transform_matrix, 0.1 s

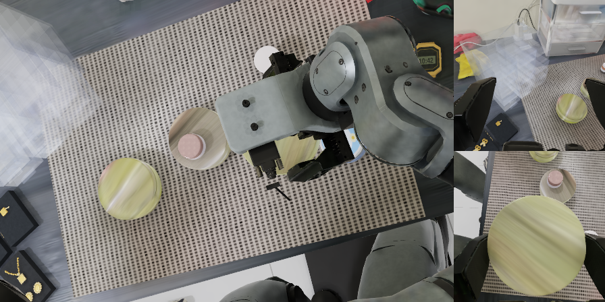R 194 -88 154, -7 63 -77, 100 8 -2, 75. L 152 283 225, 90 -34 -27, -35 -94 3, 82. Camera 90 -226 771, 16 30 -94, -24 -91 -33
right matrix: -0.048 0.996 -0.069 0.194 0.769 0.081 0.634 -0.088 0.637 -0.023 -0.770 0.154; gripper: 0.075
left matrix: 0.261 -0.347 0.901 0.152 -0.069 -0.938 -0.341 0.283 0.963 0.027 -0.268 0.225; gripper: 0.082

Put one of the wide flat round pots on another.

right matrix: -0.055 0.996 -0.067 0.195 0.765 0.085 0.638 -0.087 0.642 -0.016 -0.767 0.156; gripper: 0.065
left matrix: 0.261 -0.347 0.901 0.152 -0.069 -0.937 -0.341 0.283 0.963 0.026 -0.268 0.225
